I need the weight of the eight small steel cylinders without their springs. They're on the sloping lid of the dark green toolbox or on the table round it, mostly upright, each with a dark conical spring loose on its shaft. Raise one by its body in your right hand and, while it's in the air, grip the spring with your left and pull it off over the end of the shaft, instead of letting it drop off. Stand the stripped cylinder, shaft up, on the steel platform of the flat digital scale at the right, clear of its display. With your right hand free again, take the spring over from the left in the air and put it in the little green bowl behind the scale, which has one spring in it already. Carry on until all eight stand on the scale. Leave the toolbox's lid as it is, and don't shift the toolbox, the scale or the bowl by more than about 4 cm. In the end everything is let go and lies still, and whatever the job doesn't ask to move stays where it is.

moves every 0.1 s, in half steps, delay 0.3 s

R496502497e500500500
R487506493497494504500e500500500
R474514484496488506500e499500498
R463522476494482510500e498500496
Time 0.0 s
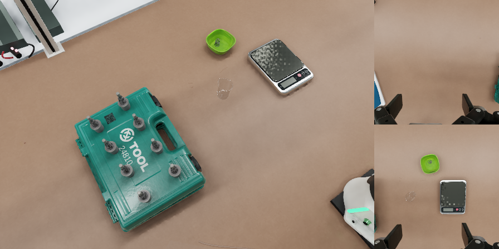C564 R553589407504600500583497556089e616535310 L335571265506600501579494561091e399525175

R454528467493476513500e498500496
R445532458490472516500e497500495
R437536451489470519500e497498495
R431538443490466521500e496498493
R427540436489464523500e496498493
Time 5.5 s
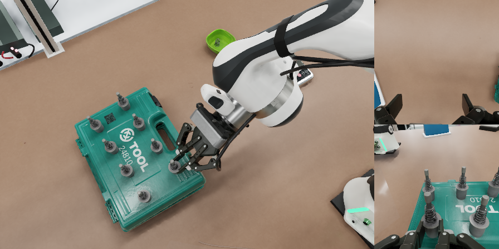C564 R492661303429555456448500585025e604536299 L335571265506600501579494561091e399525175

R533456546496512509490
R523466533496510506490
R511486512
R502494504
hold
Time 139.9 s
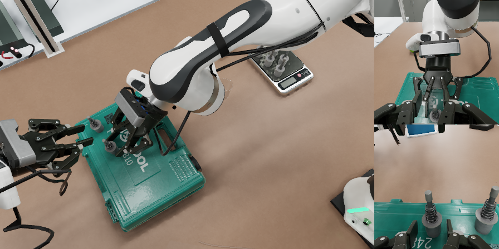C564 R449672317432557454444501583038e587575347 L444640313571547552559500419037e356558191

R500488500499500498474
R500474500498500501474
R501464497499498503474
R501446497493496508490
R502432499490496512490
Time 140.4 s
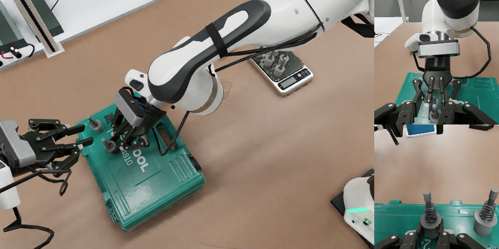C564 R448670317432557454444501583026e588574347 L444640313571547552559500419037e356558191

R504434503491496513490
R504448500492496511490
R500474496496498505490
R497490499
hold
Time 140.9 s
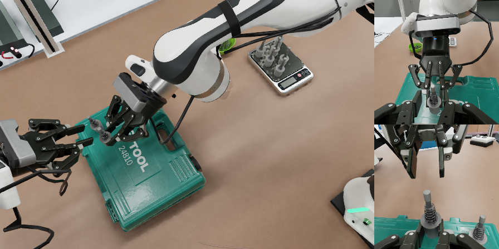C564 R449656317429548449442500581026e593571349 L444640313571547552559500419037e356558191

hold
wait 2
L511508508502500499500
L522516516504500498500
L529524521504500495500
L525524523
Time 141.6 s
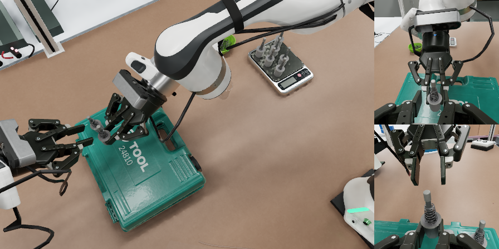C564 R448655317429548449442501581026e594571349 L444640313571547552559500419037e355560192

L516514519
L514508513
L509506509500500500464
L505508506500500500464
L503504505502500499466
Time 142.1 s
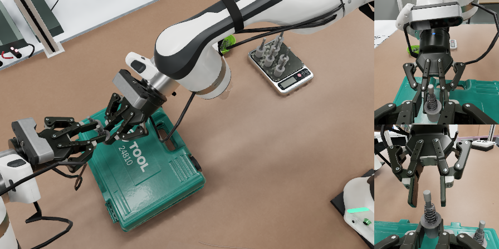C564 R448655317429547448442501581026e594571349 L450644318572544553559500419037e354568198

L504502503500500500477
L501498502500500500485
L501494502500500500486
L502480499500500500486
L500468500
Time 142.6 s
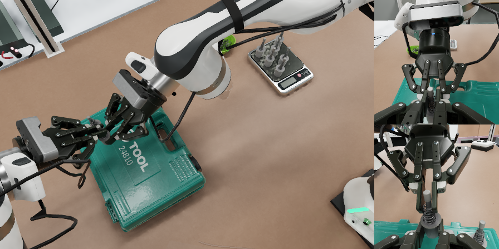C564 R448655317429547448442501581026e594571349 L451644318572544553559501419014e355568199

L499450498
L498442496
L498446496
L500456496
L501480497
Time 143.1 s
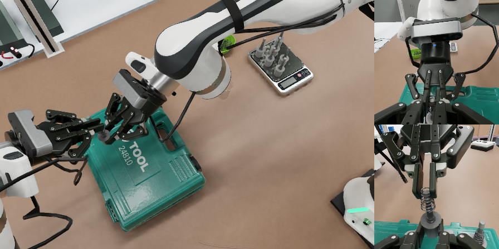C564 R448655317429547448442501581026e594571349 L451634318572544553559501419014e358560196

L500496500
L500504500
hold
hold
hold
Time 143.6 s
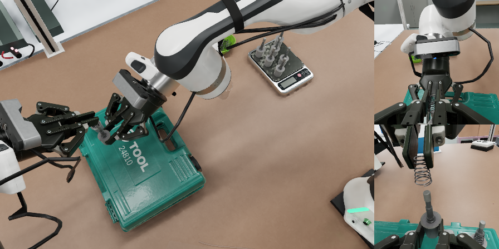C564 R448655317429547448442501581026e594571349 L450629318572545553559501419014e361553192

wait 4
R506502512e506500504
R522504547502502499490e522494509
R548508599502506499490e545486513
R579512642502510499490e568478515
R606512668502512499490e585472513
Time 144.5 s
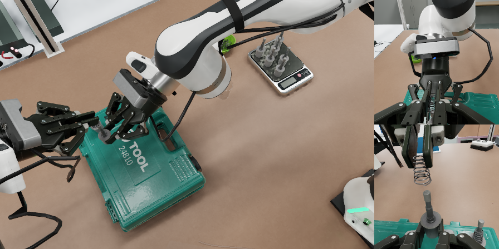C564 R449655319428548449442500582026e596571350 L450629318572544553559501419014e361553192

R633514682504514498490e595468506
R661512689501516497490e604464497
R690510684499518498490e607462486
R713506672500520500490e608462474
R726500650498522501490e602462462
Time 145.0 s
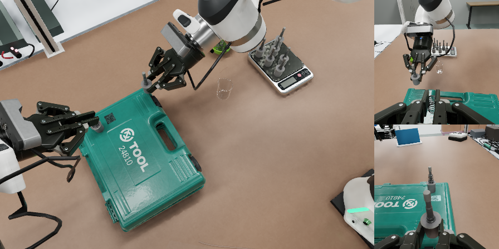C564 R480660367423551461454499589026e618564351 L450629318572544553559501419014e361553192

R733494622496522502490e593462453
R730490594497522504490e580464446
R719488568498524505490e569466442
R697484543499522507490e556470442
R667482525501520506490e541474448
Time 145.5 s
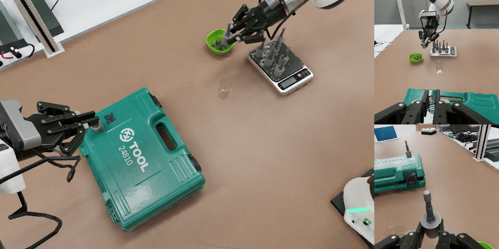C564 R535661405417551476473501596026e642556344 L450629318572544553559501419014e361553192

R634482512500516504490e527478457
R596486503500512504490e517484467
R550490501500506504490e507492483
R515496499e501496493
R497498499
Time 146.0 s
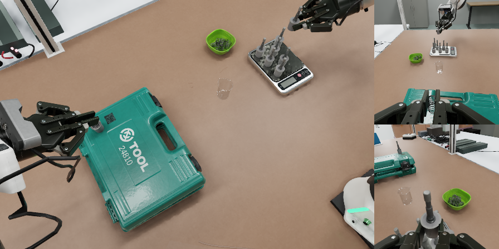C564 R585657414412547493492501600026e656550331 L450629318572544553559501419014e361553192

R496498500
hold
hold
hold
hold
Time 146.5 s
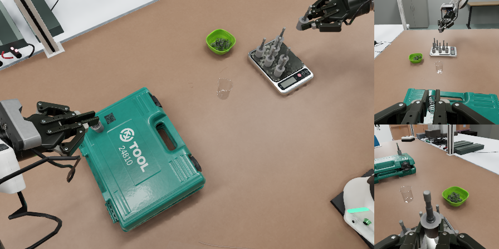C564 R587657414411546493493501600026e656549330 L450629318572544553559501419014e361553192

hold
R501526502 L514502506
R499550503 L527506513
R498570501 L541510524
R499570503 L546510528
R502566504 L549510529
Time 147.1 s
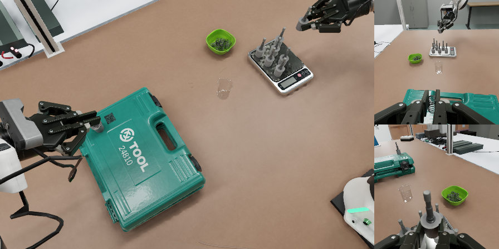C564 R587661414411546494493501600026e658551332 L453629319573544553558501419014e362554195

R499566503 L548510527
R499566503 L546510528500500500490
R500562504 L546510528
R500548504 L547510530
R499534503 L549510529498500501490e547504535
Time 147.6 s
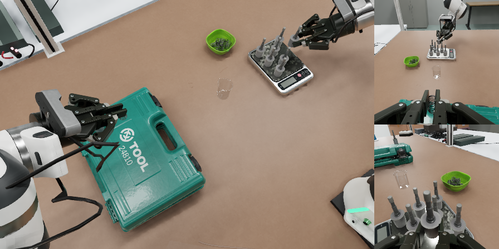C564 R587679414411546494493501600026e663561340 L466632326573544552558500419014e369559206

R499518503502500499514 L547508530e549500531
R499514503502500499509 L547506530
R498508501500500500509 L548508527
R498504501 L546512528
R501492502 L547508530501500502490
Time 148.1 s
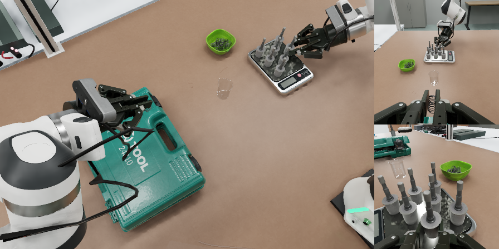C564 R587687414412546494494500600032e665567344 L480634333573545552558500418014e380562215

R504480503 L547508530
R507452501 L549508529
R511432499 L548506527
R507454496 L527502518
R507458496500496500500 L519502515
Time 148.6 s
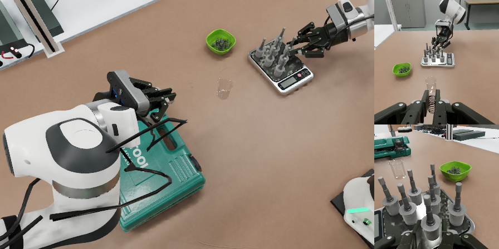C564 R587683415411546494493500600034e664565342 L493638339573545551557501418014e392565222

R505450497498492501500 L519504515498502501490
R513426500498490501500 L532506519
R511454499500494500500 L523498515
R493466486500492500500 L523500515
R479458472498488501500 L525506519
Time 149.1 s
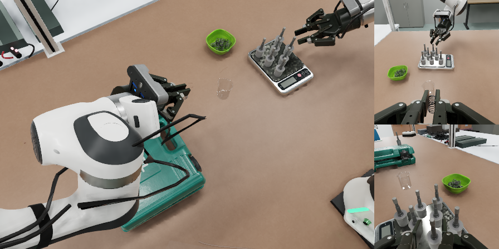C564 R590667415412546490489500599034e661556336 L501640344573546550556500417014e402566224

R482452478500490500500 L532504519
R476474470499492498500 L539504523
R460494457498490501500 L540506527
R449494452500488500500 L549508531
R450488458500490500500 L551510530
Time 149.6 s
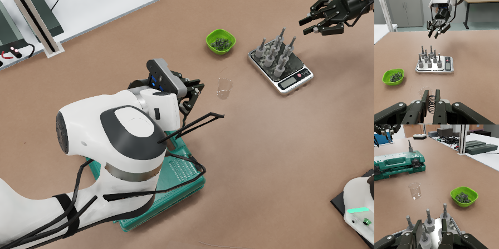C564 R586657410413546483481500598034e656550331 L508641347573546550557500418014e413568226

R453490457500490500500 L547508530
R453494457501490502500 L546508533
R453492457500490500500 L548506532498502501490
R450492456500490500500 L549506529
R450490456500490500500 L535504525
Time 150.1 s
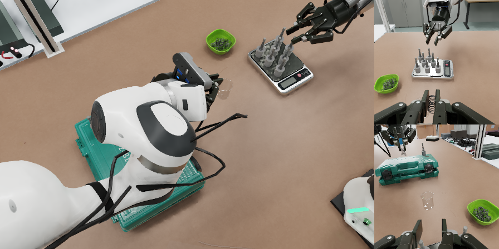C564 R573655397415545474471500596034e651546329 L521644354573546550556500417014e427575227

R453492457500490500500 L526506520
R453492457500490500500 L516504514
R451492457500490500500 L513498512
R451490457500490500500 L505496506
R451490457500490500500 L500498504
